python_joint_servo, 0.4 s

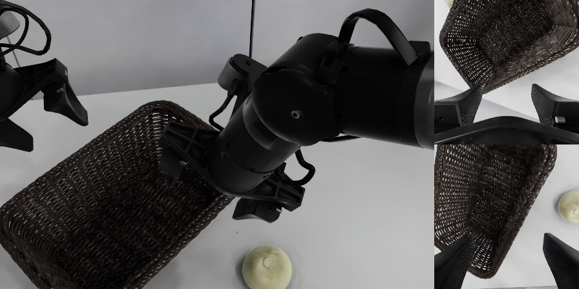R joints 42 98 -71 -1 43 69, 309 -37 181, 30 29 -91, -41 -82 -40, 73. L joints -11 113 -95 -26 64 0, 434 130 181, 14 -43 -89, 4 90 -43, 73. Camera 5 11 613, 64 -12 -76, -18 -98 0
right.servo_j([0.729, 1.705, -1.234, -0.011, 0.749, 1.206])
right.gripper.move(0.073)
left.servo_j([-0.200, 1.980, -1.665, -0.461, 1.113, 0.005])
left.gripper.move(0.073)

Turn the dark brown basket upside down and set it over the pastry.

right.servo_j([0.828, 1.767, -1.227, -0.184, 0.732, 1.624])
right.gripper.move(0.066)
left.servo_j([-0.214, 2.039, -1.749, -0.405, 1.131, -0.033])
left.gripper.move(0.066)
